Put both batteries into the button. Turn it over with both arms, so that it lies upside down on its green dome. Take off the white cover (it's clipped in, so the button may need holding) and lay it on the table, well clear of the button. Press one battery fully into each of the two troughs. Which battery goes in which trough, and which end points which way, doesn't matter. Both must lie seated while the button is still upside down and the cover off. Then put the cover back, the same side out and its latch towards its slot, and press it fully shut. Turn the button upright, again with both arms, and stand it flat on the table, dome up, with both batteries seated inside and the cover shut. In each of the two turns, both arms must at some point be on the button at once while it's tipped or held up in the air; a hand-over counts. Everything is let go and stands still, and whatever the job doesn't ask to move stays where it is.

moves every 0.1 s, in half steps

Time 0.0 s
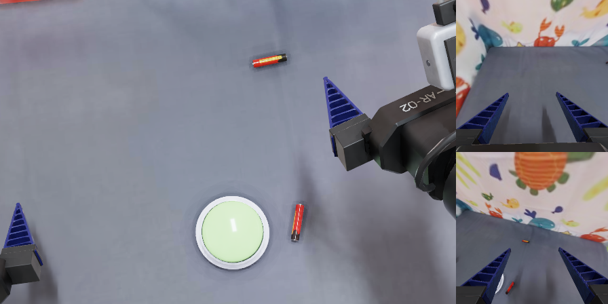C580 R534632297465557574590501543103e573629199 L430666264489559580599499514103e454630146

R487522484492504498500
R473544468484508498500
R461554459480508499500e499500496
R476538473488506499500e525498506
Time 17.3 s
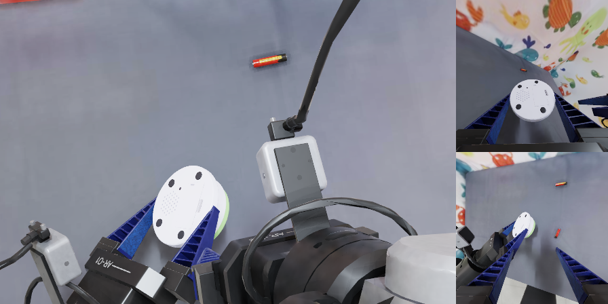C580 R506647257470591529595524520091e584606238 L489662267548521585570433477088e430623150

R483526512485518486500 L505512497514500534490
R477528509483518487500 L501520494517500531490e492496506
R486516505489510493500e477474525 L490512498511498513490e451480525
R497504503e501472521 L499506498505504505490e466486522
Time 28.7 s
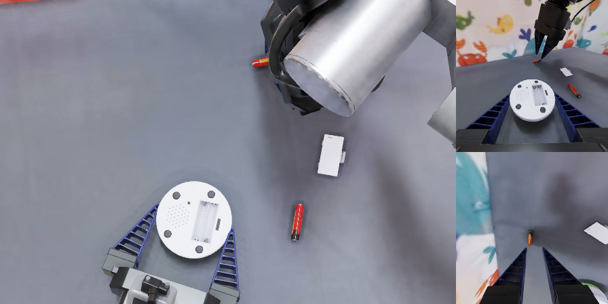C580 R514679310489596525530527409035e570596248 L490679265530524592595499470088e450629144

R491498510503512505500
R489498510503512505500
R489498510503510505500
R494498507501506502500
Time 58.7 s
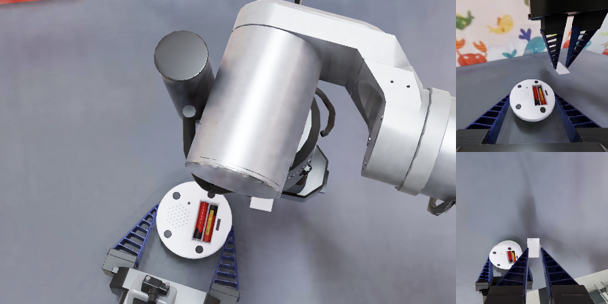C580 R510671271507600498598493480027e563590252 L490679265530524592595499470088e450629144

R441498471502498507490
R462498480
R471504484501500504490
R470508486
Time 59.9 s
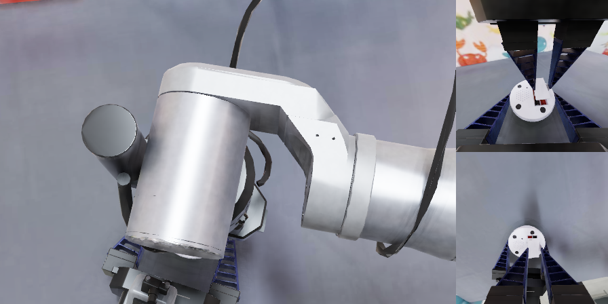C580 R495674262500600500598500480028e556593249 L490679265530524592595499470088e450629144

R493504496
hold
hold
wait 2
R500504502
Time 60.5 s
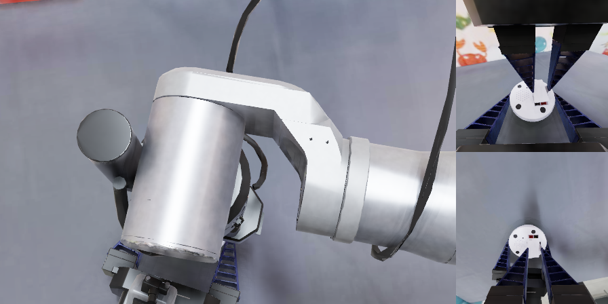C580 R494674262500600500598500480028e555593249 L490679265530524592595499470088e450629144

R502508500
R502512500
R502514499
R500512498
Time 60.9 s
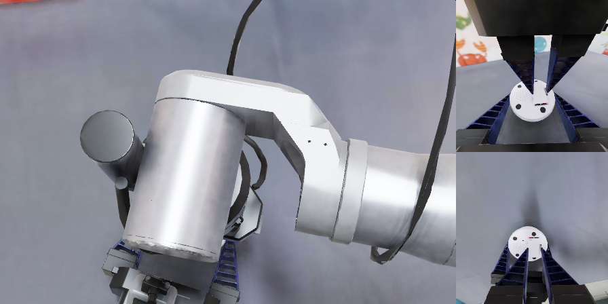C580 R494676263500600500598500480028e555594249 L490679265530524592595499470088e450629144

R500510498
R500510498
R500510498
R500508500
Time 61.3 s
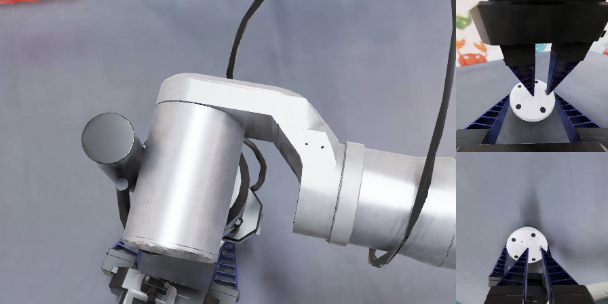C580 R494677262500600500598500480028e554595248 L490680265530524592595499470088e450629144

hold
hold
hold
R500502500500500502514
R500502500500500502511
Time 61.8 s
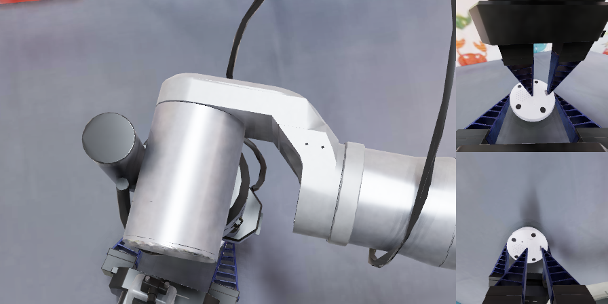C580 R494678262500600500598500480034e554595248 L490680265530524592595499470088e450629144

R502502500500500500507
R502502499
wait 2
R502496499
R502492499
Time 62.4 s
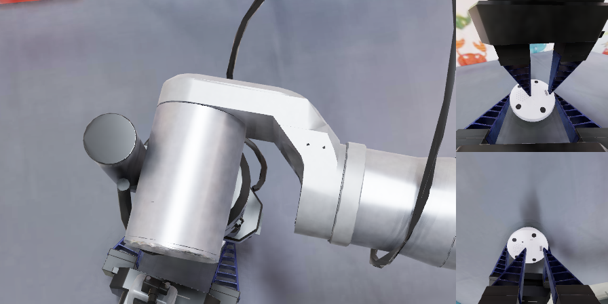C580 R494677262500600500598500480037e555594249 L490680265530524592595499470088e450629144

R500462500
R500436500
R495450505 L498504500
R496482501 L498504500
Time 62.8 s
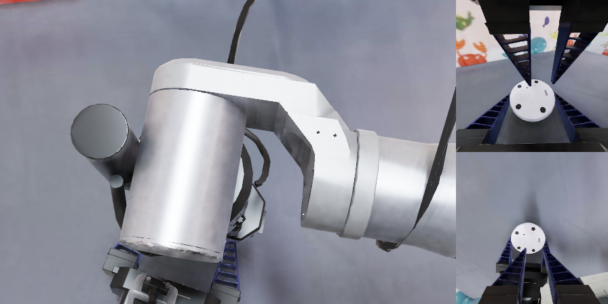C580 R494670262500600500598500480037e556592250 L491679265530524592595499470088e450629144

R498496500 L498504500
L498504500
hold
hold
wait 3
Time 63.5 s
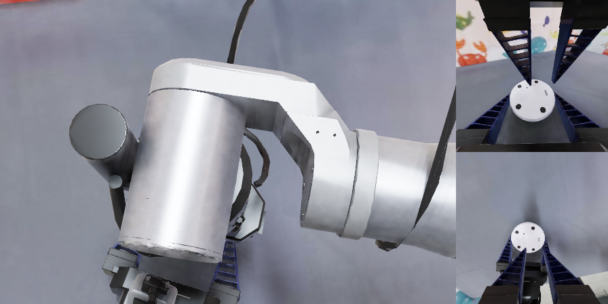C580 R494669262500600500598500480037e557591250 L490679265530524592595499470088e450629144

R511482497502502509540 L498470500494500490490
R523466491506502518540 L500440502488500481490
R528460486507502522540 L496438507488498474490
R523460483505502522533 L496454509485496469490
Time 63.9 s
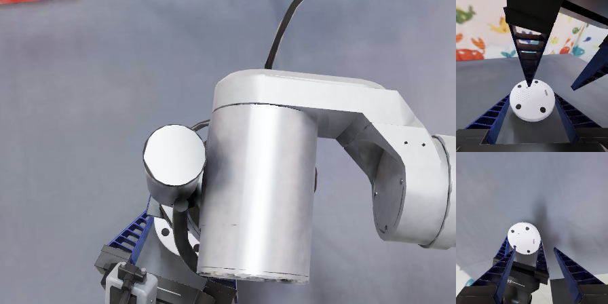C580 R499662261488599504597512478089e570591251 L490672265534529590594482470088e452628141

R522462487505502520520 L496468507483496469490
R519464488507502520508 L498466510484496467490
R516466492507502520500 L496470509484498467490e481500512
R516468494505502520500 L496468509485498469490e469500515
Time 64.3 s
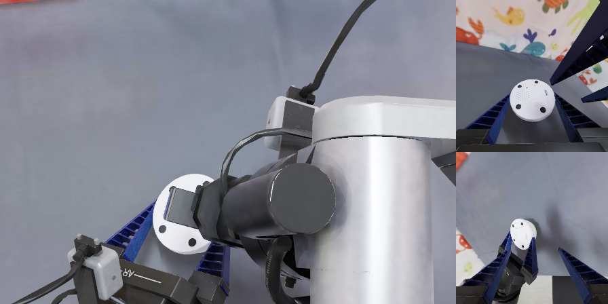C580 R502655259474596509593528477102e585590249 L490667266539532586586455477088e452629142

R513472497505504520500 L498470510487498470490
R513474497507504520500 L500470508485498467490
R511474499507502520500 L498474508485500467490
R510474500505502520500 L498472510489500468490e458494520
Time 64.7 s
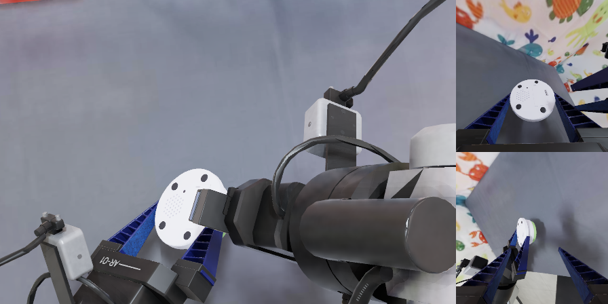C580 R505649259460590514587542476102e597589244 L490662267547531583572433485088e447628145

R510474502505504520500 L496478509489498468490e454492519
R510476502505504520500e550504463 L498482508488498466490
R508476502505502520500e547504460 L500482506488500466490
R508476502507504520500 L498482508490500467490
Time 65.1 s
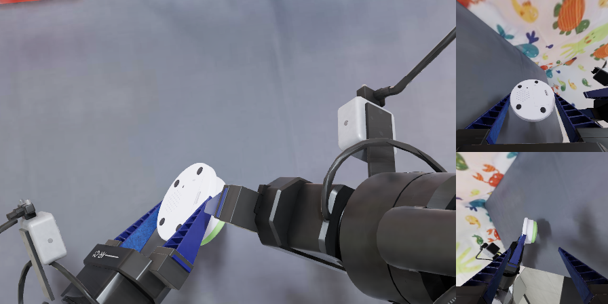C580 R506643260447583519579556476102e608588237 L490658268554526580552415493088e440627148

R510478502507504520500 L496484507492498467490
R510478500505502520500 L496486507490498467490
R505484503506504518500 L498486508490498467490
R501488502506504518500 L498484510492498467490
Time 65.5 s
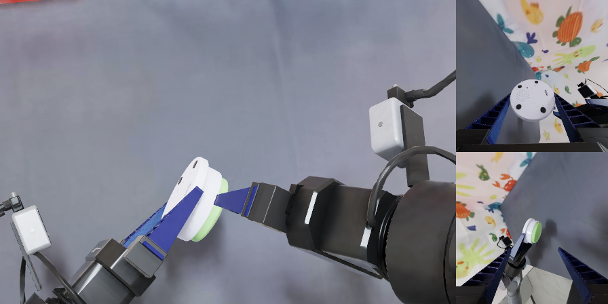C580 R507639261436573525569568477102e616587229 L490656269558518579529404500088e440627150

R500494502505504520500 L498486508490498465490
R499500504505504520500 L498484508490498465490
R496504501505504520500 L498484508492498465490
R495506505506504518500 L498486508492498465490
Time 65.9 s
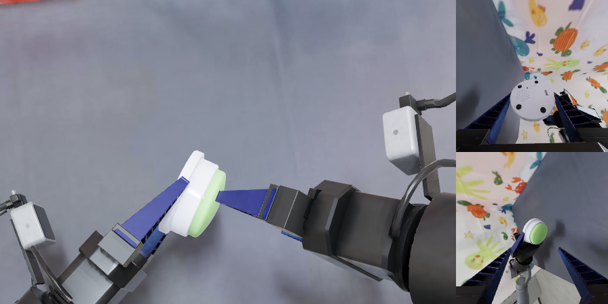C580 R506638262427561530557579479102e620589222 L490653270561508579502400508088e444629153

R493508502505504520500 L496488507490498465490e501502513
R493508504505504520500 L496486507490498465490e497500514
R495510503504504517500 L500488506492498467490
R493510502506504518500 L502486507492498465490
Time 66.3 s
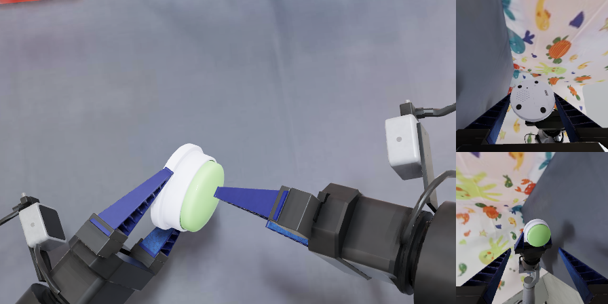C580 R504638263419548534544588482102e621593216 L489650271560497580476404515088e445629155

R475522508501502511500 L499486506492498467490
R464532514 L499488506493498471490
R465522516e463544507 L500490506495500478490e494498509
R472518512e470536503 L501494504499500489490e484496506
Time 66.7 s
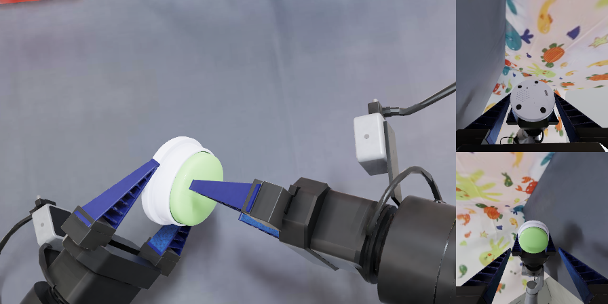C580 R497643266418546535542589481102e616601216 L488648272558490581458411519088e447630157

R476514513
R479514509 L504496499
R482514506 L502496500
R487510503 L502496500
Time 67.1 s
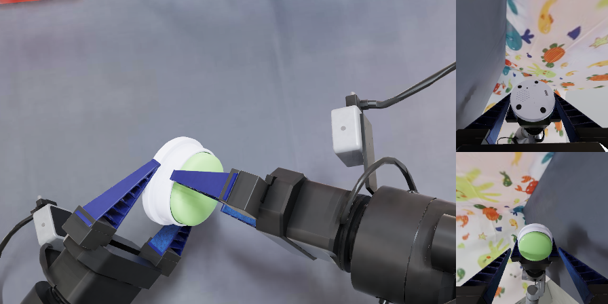C580 R493645268418545535541589481102e611605217 L488649272558490581458411519088e445629157

R491508504 Le485496500
R491508504 Le483496502
R489508503
R489508501
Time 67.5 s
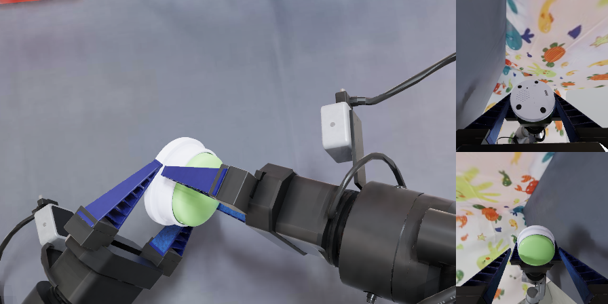C580 R491646269418545535541589481102e609606218 L489649272559490580458411519088e444629157

R491508502
R496506501
R499504498
R499504498
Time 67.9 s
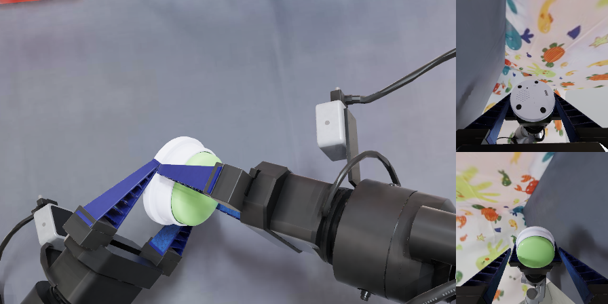C580 R490646269418546535542589481102e608607219 L489648272558490581458411519088e444629157

R499504498
R500504498
hold
hold
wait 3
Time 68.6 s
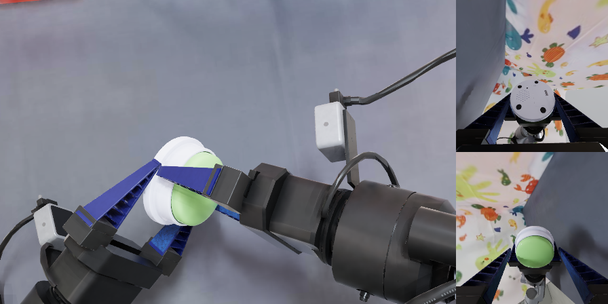C580 R490647269418546535542589482102e608607218 L489648272558490581458411519088e444629157

R500500500500500500463
R500500500500500500463
R500500500500500500477
R500500500500500500489
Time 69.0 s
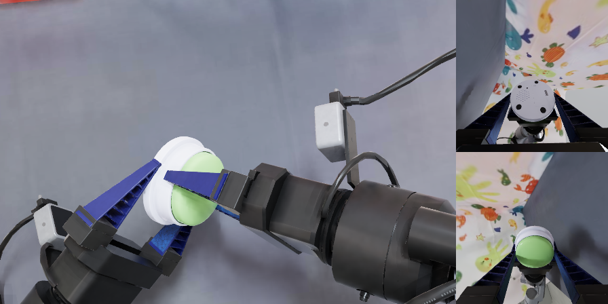C580 R490647269418546535542589482077e608607218 L489648272558490581458411519088e444629157

R500500500500500500489
R500500500500500500489
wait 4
L500500500500500500517
L500500500500500500517
L500500500500500500512
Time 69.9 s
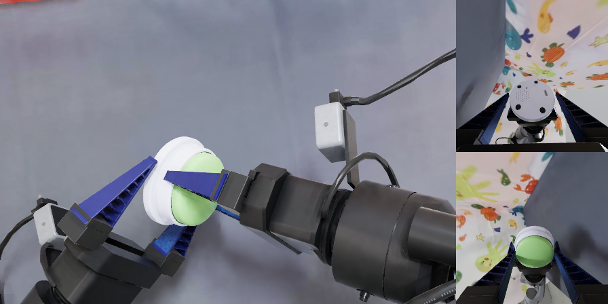C580 R490647269418546535542589481077e608607218 L489648272558490580458411519102e443629157

hold
hold
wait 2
L482504475
L465506452
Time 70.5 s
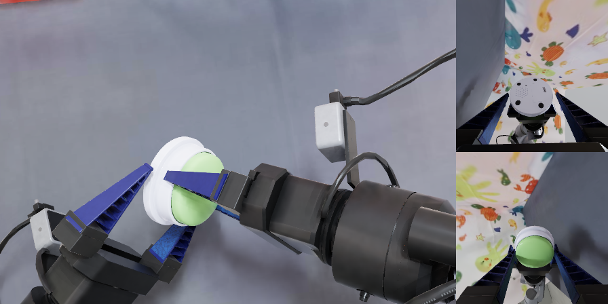C580 R490647269418546535542589481077e608607219 L487648269559489580458411519103e442628155

L459512449
R502510499497498489490 L461504449
R507522498493496478490 L458502444
R502514500495496480490 L461502449
